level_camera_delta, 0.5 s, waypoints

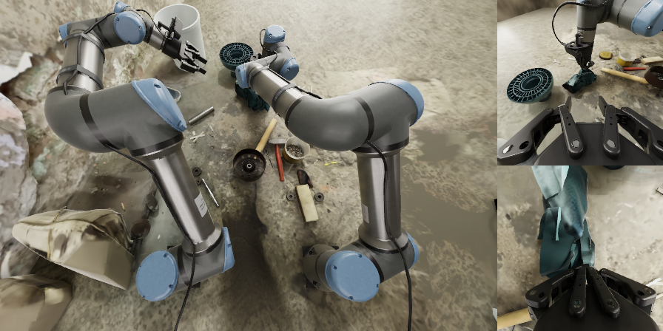R 75 718 710, -6 100 6, 67 0 74, 1. L -193 551 708, 77 64 3, 3 1 -100, 57. Camera 769, 0 92 40, 100 0 0

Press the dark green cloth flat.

R509505510499500499499 L500500500500500500499
